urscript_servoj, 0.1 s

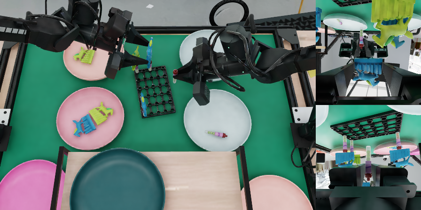R joints -28 90 36 24 -20 -7, 144 -74 108, 9 89 -46, -99 13 6, 10. L joints 37 102 58 19 43 15, 182 14 162, -16 -93 -32, 99 -15 -6, 54. Camera -220 -14 749, 39 -1 -92, -1 -100 0
servoj([-0.4968, 1.5701, 0.6281, 0.4230, -0.3572, -0.1298]) # right
rq_move(223) # right
servoj([0.6388, 1.7861, 1.0119, 0.3333, 0.7454, 0.2591]) # left
rq_move(84) # left

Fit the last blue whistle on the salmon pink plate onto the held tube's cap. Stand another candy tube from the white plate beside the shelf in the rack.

servoj([-0.4927, 1.5749, 0.6050, 0.5063, -0.3717, -0.1874]) # right
rq_move(255) # right
servoj([0.6425, 1.8215, 0.9942, 0.4726, 0.8077, 0.2426]) # left
rq_move(213) # left
